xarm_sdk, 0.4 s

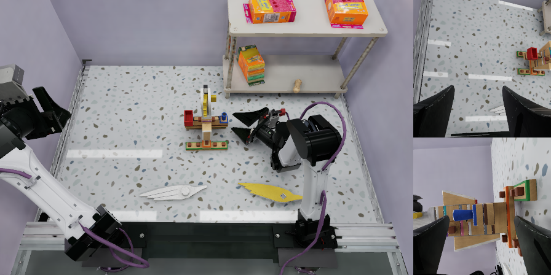R 393 -97 81, 72 69 -5, -6 0 -100, 85. L 212 381 389, 86 -10 -50, 3 -97 24, 64. Camera -170 15 961, 49 0 -87, 0 -100 1
right.set_servo_cartesian([393.1, -97.1, 81.5, -92.7, 2.2, -46.0])
right.set_gripper_position(837)
left.set_servo_cartesian([211.9, 380.6, 388.9, 154.0, -56.1, 24.0])
left.set_gripper_position(630)

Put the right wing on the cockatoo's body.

right.set_servo_cartesian([392.8, -115.1, 94.1, -91.8, 0.8, -46.0])
right.set_gripper_position(848)
left.set_servo_cartesian([211.8, 380.6, 389.0, 154.2, -56.2, 23.9])
left.set_gripper_position(634)
